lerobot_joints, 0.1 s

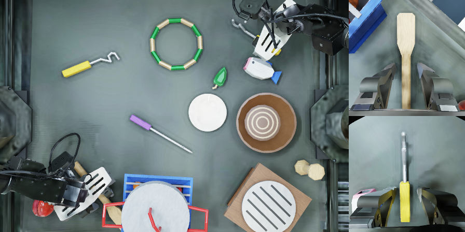R joints -48 3 42 5 35 -17, 229 -242 15, 11 15 -98, 83 -56 1, 37. L joints -29 3 46 -19 22 -143, -198 179 14, -27 -22 -94, -64 77 0, 40. Camera -2 -3 844, 3 -1 -100, 0 -100 1
{"right_j1.pos": -47.9, "right_j2.pos": 2.9, "right_j3.pos": 41.8, "right_j4.pos": 5.0, "right_j5.pos": 34.6, "right_j6.pos": -16.8, "right_grip.pos": 58, "left_j1.pos": -29.3, "left_j2.pos": 3.3, "left_j3.pos": 45.6, "left_j4.pos": -18.8, "left_j5.pos": 22.2, "left_j6.pos": -143.1, "left_grip.pos": 63}

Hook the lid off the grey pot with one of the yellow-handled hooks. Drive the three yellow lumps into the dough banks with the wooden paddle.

{"right_j1.pos": -47.5, "right_j2.pos": 3.2, "right_j3.pos": 42.1, "right_j4.pos": 4.9, "right_j5.pos": 34.8, "right_j6.pos": -16.6, "right_grip.pos": 0, "left_j1.pos": -29.3, "left_j2.pos": 3.1, "left_j3.pos": 46.1, "left_j4.pos": -18.9, "left_j5.pos": 21.9, "left_j6.pos": -143.1, "left_grip.pos": 0}
